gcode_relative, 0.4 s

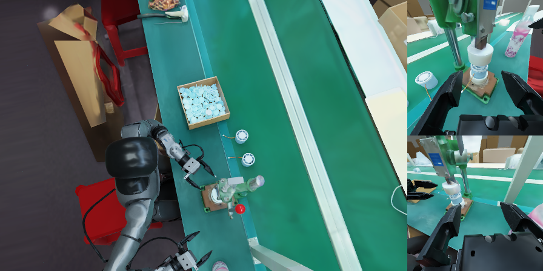R 169 -271 180, 88 41 -25, 41 -91 -6, 72. L 224 -56 145, 57 -78 -27, -81 -59 -1, 67. Camera 188 -177 1196, 6 28 -96, 98 -20 0

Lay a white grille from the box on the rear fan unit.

M2
